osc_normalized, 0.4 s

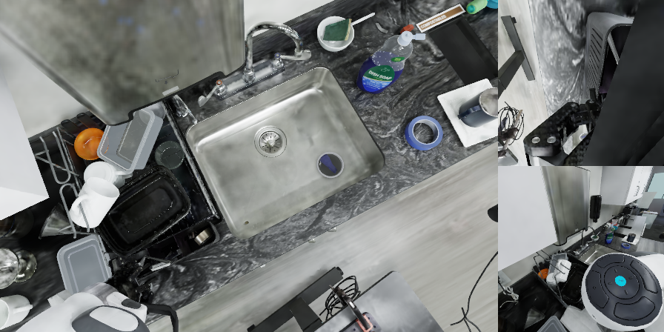R 564 252 189, 10 -27 -96, 99 -11 13, 29. Camera 491 14 975, 19 -12 -97, -56 -83 0

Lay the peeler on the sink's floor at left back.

[0.001, 0.001, -0.006, 0.000, 0.000, 0.000, 0.32]
